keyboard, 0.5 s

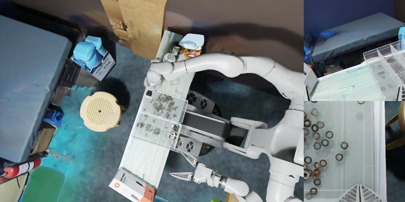R -8 1259 192, -7 99 -15, -96 -2 29, 0. L 128 1120 -226, -88 37 30, 42 30 86, 119. Camera 1278, 0 99 10, 100 0 0

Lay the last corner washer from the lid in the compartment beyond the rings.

R> d2 r6
